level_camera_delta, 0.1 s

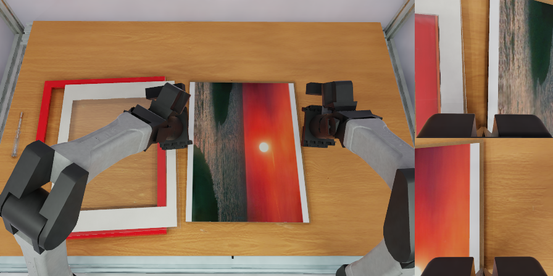R 268 825 346, -11 90 41, 99 13 -1, 0. L -47 829 340, 25 89 38, 96 -27 0, 0. Camera 843, 1 92 40, 100 -2 0

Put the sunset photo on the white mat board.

R489490502501498516499 L513486501500502490500
